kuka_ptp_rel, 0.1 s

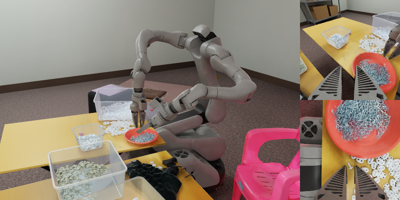R joints 34 1 -124 -83 77 -55 28, 444 49 15, 0 0 -100, 100 5 0, 23. L joints 89 66 -22 -109 -39 38 -51, 517 310 125, 52 -56 -65, -73 -68 0, 39. Camera 974 1683 822, -33 -88 -34, -94 35 0

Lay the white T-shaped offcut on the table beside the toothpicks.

R: GRIP(17.2)
L: GRIP(40.0)
